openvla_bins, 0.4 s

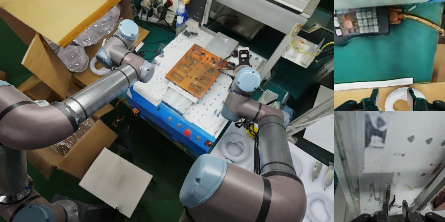R 338 -197 950, 24 -32 92, -88 -47 6, 25. L -229 -257 1056, -28 15 95, -66 68 -31, 49. Camera 994, 0 -41 -91

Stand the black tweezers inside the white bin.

131 138 147 129 134 124 71 128 128 128 128 128 128 142
